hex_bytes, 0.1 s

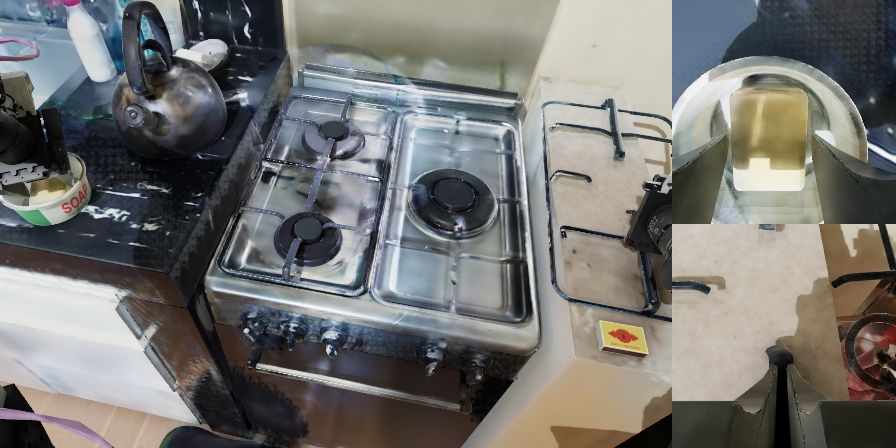R 439 533 450, 26 40 88, 96 0 -28, 6. L -446 511 508, -19 83 53, 95 1 32, 61. Camera 548, -1 77 64, 100 1 0

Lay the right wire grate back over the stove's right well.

800800800800800800FFF89E7FE7817FC82E7FD4C6
